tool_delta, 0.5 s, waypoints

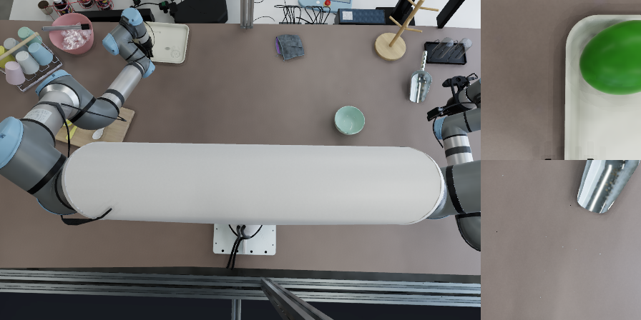R 811 1368 566, -6 100 2, 98 6 19, 87. L -438 1533 938, 0 100 0, 8 0 100, 36. Camera 1561, 0 96 27, 100 0 0

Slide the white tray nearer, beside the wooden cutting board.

L499501506500500500499
